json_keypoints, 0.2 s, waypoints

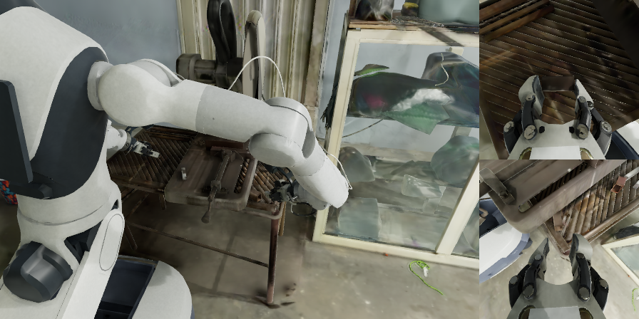R 288 -487 75, 53 66 -54, 78 -62 0, 39. L 480 37 45, 66 -36 -66, -48 -88 1, 60. Camera -541 -567 749, 81 18 -55, 22 -98 -1
{"right": {"points": [225.1, -566.8, 139.4, 265.1, -469.1, 75.2, 311.2, -505.8, 75.1]}, "left": {"points": [401.7, 80.4, 124.7, 461.3, 1.7, 45.4, 499.6, 72.4, 44.8]}}

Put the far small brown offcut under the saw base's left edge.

{"right": {"points": [225.0, -566.7, 139.4, 264.7, -468.7, 75.1, 311.7, -506.2, 75.2]}, "left": {"points": [393.4, 77.7, 136.8, 454.8, 8.5, 57.9, 478.1, 40.6, 57.8]}}
